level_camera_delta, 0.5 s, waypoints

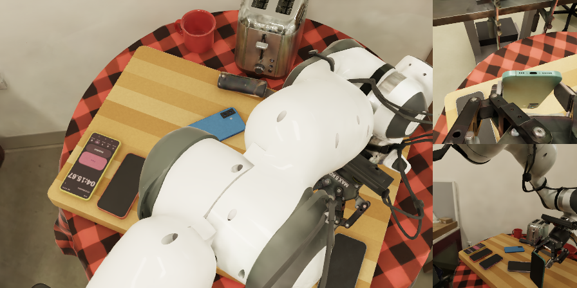R 169 944 355, -52 66 -54, -73 -2 68, 72. Camera 1146, 0 88 48, 100 0 0

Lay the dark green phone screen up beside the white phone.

R486518466465461521461
